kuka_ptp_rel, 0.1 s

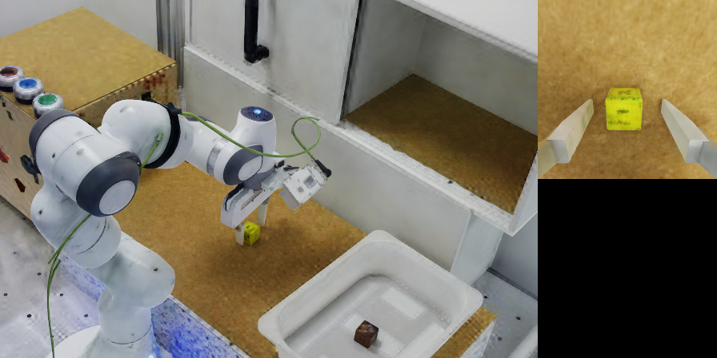R joints 8 -27 -12 -158 -8 130 -50, 358 -25 26, 0 0 -100, 99 15 0, 79. Camera -619 -909 1284, 58 50 -64, 69 -72 6

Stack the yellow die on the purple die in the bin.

PTP_REL {A1 0.02, A2 -0.08, A3 -0.02, A4 -0.03, A5 -0.04, A6 -0.05, A7 0.02}
GRIP(79.6)
